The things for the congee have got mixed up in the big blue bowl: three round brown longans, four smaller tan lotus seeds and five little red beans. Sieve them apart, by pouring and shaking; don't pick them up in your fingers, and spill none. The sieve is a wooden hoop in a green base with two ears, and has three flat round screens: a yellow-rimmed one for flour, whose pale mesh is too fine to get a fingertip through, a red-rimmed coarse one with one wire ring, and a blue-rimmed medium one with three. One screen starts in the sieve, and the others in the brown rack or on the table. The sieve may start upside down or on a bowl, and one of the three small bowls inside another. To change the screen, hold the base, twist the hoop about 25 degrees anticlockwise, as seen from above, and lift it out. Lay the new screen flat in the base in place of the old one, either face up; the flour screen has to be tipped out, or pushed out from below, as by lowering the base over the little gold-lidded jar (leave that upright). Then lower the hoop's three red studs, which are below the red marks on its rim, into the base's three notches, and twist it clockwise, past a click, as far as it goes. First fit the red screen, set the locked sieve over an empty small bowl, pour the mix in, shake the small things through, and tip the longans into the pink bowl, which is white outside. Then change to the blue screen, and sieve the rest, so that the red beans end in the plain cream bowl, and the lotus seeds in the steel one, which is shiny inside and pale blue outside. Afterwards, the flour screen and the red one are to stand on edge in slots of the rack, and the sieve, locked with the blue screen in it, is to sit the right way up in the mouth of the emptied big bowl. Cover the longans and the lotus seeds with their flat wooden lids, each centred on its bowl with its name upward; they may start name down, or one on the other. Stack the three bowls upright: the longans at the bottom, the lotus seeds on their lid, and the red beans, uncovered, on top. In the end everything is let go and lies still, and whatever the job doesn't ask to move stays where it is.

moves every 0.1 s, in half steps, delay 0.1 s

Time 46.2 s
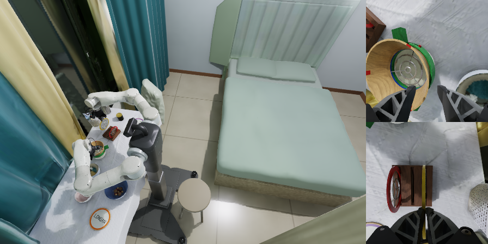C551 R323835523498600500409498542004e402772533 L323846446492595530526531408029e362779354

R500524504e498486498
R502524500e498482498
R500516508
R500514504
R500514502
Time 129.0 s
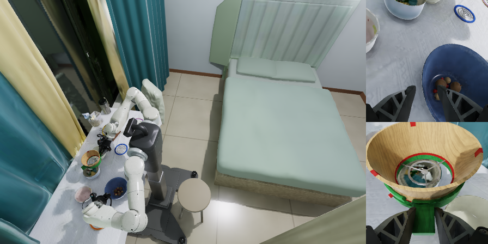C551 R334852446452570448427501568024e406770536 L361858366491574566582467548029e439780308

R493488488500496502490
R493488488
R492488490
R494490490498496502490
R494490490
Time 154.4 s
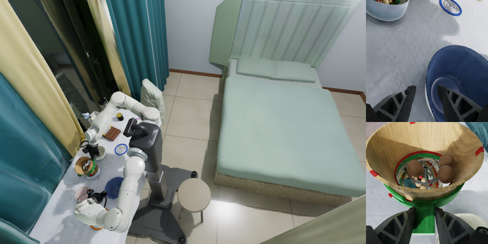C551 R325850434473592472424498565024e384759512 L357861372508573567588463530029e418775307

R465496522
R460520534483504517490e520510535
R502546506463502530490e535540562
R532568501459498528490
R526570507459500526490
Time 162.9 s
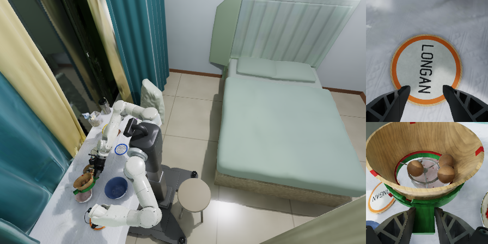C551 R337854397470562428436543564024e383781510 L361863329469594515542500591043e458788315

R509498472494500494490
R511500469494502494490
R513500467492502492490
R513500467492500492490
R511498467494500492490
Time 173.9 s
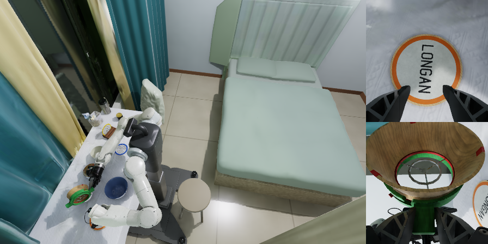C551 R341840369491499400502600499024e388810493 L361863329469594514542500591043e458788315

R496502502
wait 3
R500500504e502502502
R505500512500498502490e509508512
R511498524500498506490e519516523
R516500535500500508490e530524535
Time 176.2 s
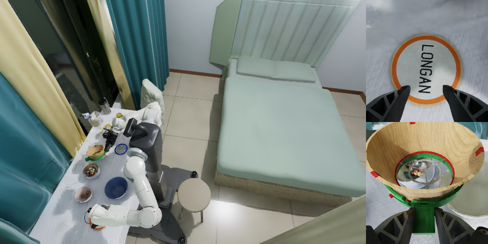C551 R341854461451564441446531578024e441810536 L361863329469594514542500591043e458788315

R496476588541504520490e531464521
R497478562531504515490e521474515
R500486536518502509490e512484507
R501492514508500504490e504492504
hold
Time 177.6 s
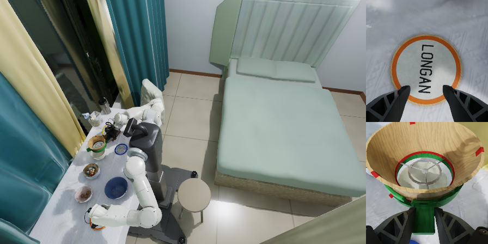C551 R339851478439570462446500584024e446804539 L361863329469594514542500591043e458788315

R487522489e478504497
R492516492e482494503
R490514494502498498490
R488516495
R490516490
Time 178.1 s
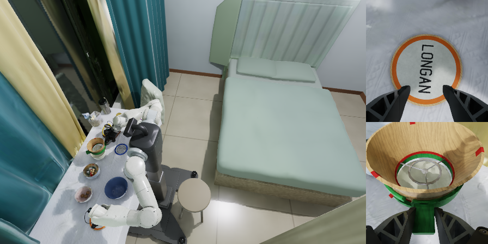C551 R336856475440571462446500584024e442806538 L361863329469594514542500591043e458788315

R492516490
R492512492
R490510494e486496501
R492510494e484494503
R492510496
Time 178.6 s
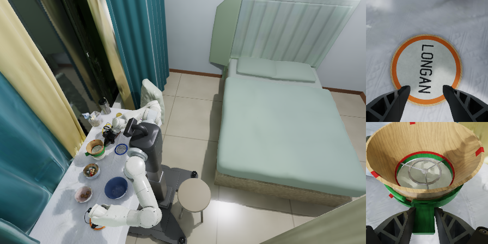C551 R334859473441571462446500584024e439808537 L361863329469594514542500591043e458788315

R494510496
R494508494
R496506496
R496504498
R498506500e492492504
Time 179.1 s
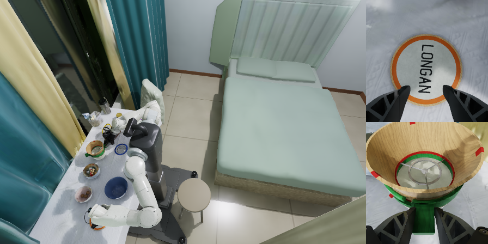C551 R333861473441571462446500584024e438808537 L361863329469594514542500591043e458788315

R498508498e492490504
R498508502
R498508502
R498506502
R500506500
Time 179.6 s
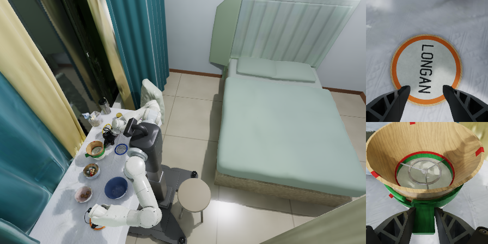C551 R333863473441571462446500584024e437807537 L361863329469594514542500591043e458788315

R500508498
R500510498
R500510498
R500510498
R500508498
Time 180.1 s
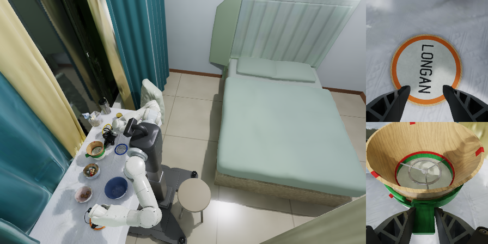C551 R332864473440571462446500584024e437807537 L361863329469594514542500591043e458788315

R502506498
Re496494502
Re494494502
hold
hold
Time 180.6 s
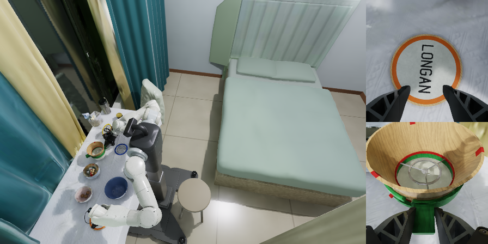C551 R333865473441571462446500584024e437807537 L361863329469594514542500591043e457788315

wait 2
L474512509
L451524520
L441528525
L441530525
L439530525e423496480
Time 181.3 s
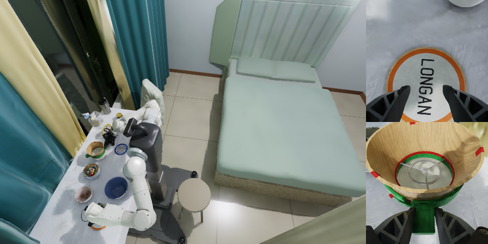C551 R333865473441571462446500584024e437807537 L352868333469594515542500591043e448792312

L441530523e419482478
L447530518
L453526516
L459520514500498500500
L466516510e435454489
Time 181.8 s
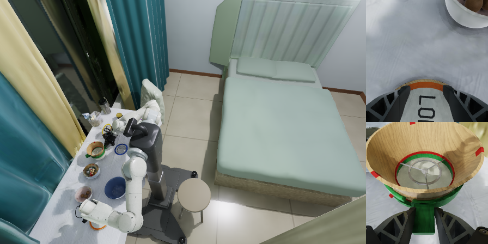C551 R333865473441571462446500584024e437807537 L338875340469594515542499591043e430790309

L472512507e435440489
L488516497
L498520496
L500518496
L498510496e478474499
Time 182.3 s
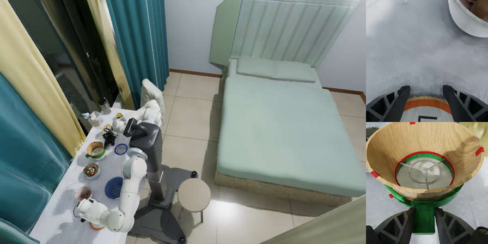C551 R333865473441571462446500584024e437807537 L334879341469594515541499591043e420783308

L498508496e480476499
L498508494
L502512498
L500508498
L500506498
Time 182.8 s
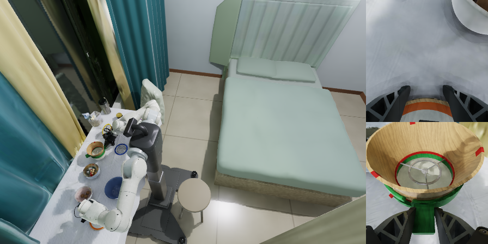C551 R333865473441571462446500584024e437807537 L334881341469594515541500591043e417781308

L498506498
L500506498
L502504498e494494500
L504504498e494490500
L504504496
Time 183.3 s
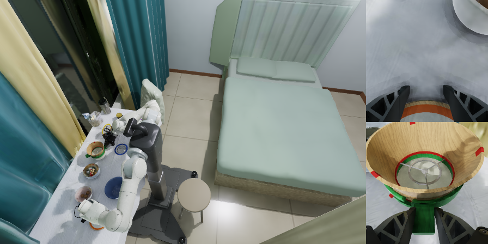C551 R333865473441571462446500584024e437807537 L333882341468594515541499591043e417782308

L502504498
L504504498
L504504498
L504504496
L504502496
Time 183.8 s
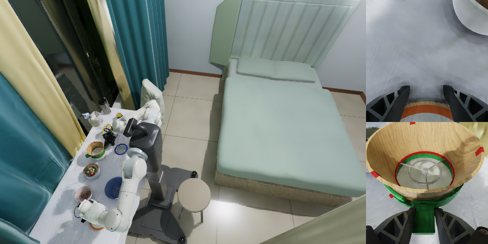C551 R333865473441571462446500584024e437807537 L333882341468594515541499591043e417782308

L504504496
L504504498
L504504498
L504504498
L504500498
L504498498
L527498487
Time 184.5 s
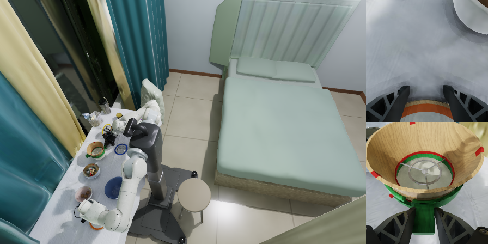C551 R333865473441571462446500584024e437807537 L334882341469594515541499591043e416779308

L551498478
L570502459494502496500
L577508468
L577508470
L579508470
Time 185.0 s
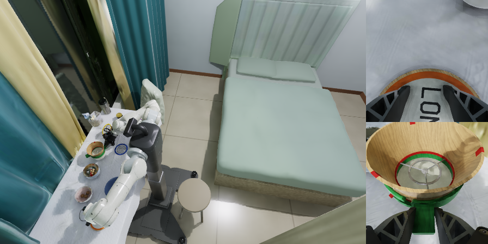C551 R333865473441571462446500584024e437807537 L344881335467593515541500591043e406754312

L575508473
L500500500500500500500
L500500500
L480502509
L482500505
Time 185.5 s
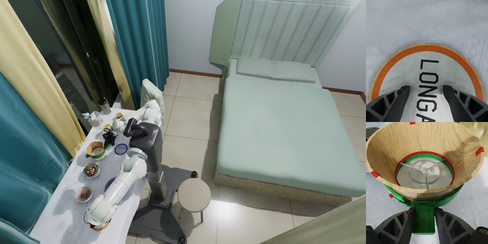C551 R333865473441571462446500584024e437807537 L351881333467593515541500591043e405749314

L494500498
hold
hold
L472492509
L447484520
L439480525
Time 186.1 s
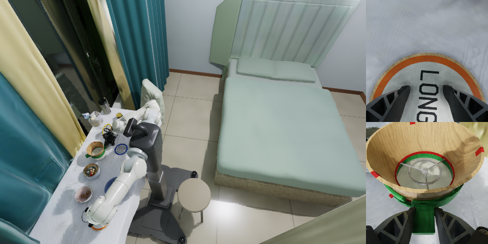C551 R333865473441571462446500584024e437807537 L346880335468593515542500591043e405752313

L451494520500498500500
L461504516
L468506511
L472504507e523562485
L478504505e533570484
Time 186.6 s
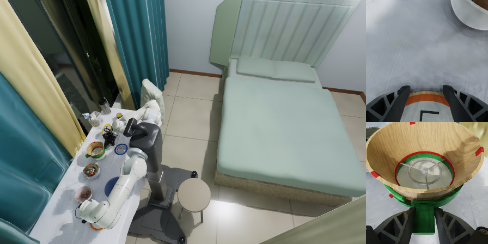C551 R333865473441571462446500584024e437807537 L336879340468594515541500591043e407762310

L482500505
L488502503
L496508500
L500512500
L496508500e520544501
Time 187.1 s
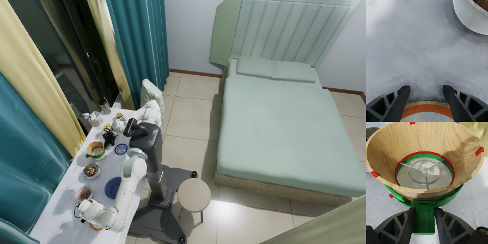C551 R333865473441571462446500584024e437807537 L334881340468594514541500591043e414776308

L496504500e510528502
L498504498
L498508498
L500508498
L504506498
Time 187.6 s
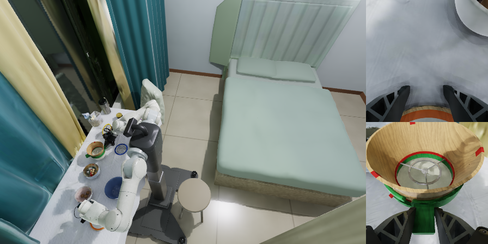C551 R333865473441571462446500584024e437807537 L332882341467593515541500591043e417782308

L508506498
L508506498
L508506498
L508506498
L508506498
L508506498
L508506498
L508506498
L508506498
L508506498
L508506498
L508506498
L510502496
L512498495
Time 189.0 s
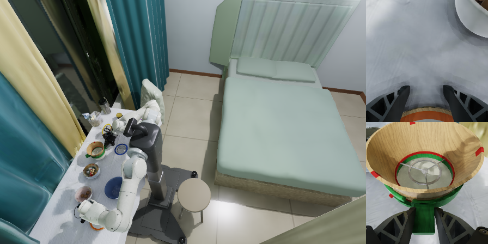C551 R333865473441571462446500584024e437807537 L332882341467593515541500591043e417782308

L510498498
L504498502
hold
hold
hold
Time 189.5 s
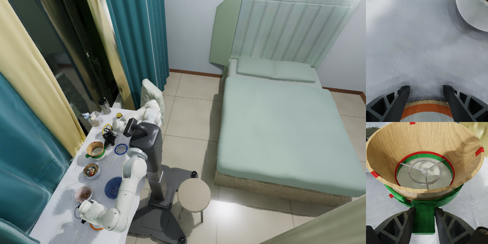C551 R333865473441571462446500584024e437807537 L334882340468593514541500591043e415777308

L506498498498500498500e488478501
L512500495e466448504
L514500491e460430510
L518502493
L522504491
L520502493
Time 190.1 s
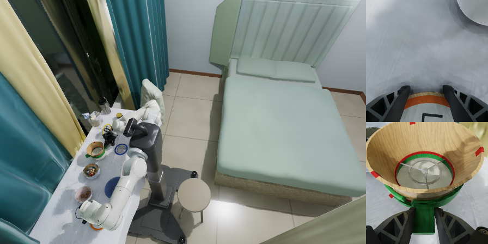C551 R333865473441571462446500584024e437807537 L337882339468594514541501591043e408765309

L518500493
L518500495
L520502495
L522502493
L524500493
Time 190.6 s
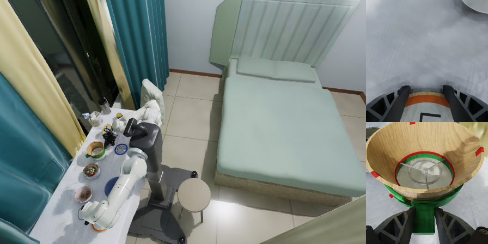C551 R333865473441571462446500584024e437807537 L341882337468594513541501591043e406759311

L524500493
L524500493
L524502491
L526502491
L528502491
